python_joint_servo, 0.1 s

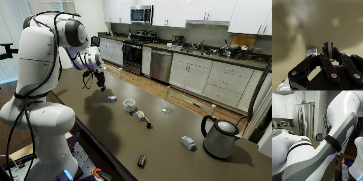R joints 33 22 8 -112 -16 136 102, 487 390 94, 11 -8 -99, 76 65 3, 28. Camera -17 -497 628, 62 61 -49, 71 -71 2
arm.servo_j([0.582, 0.387, 0.135, -1.963, -0.278, 2.373, 1.777])
arm.gripper.move(0.028)

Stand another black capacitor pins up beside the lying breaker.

arm.servo_j([0.768, 0.567, -0.042, -1.783, -0.725, 2.318, 1.933])
arm.gripper.move(0.000)
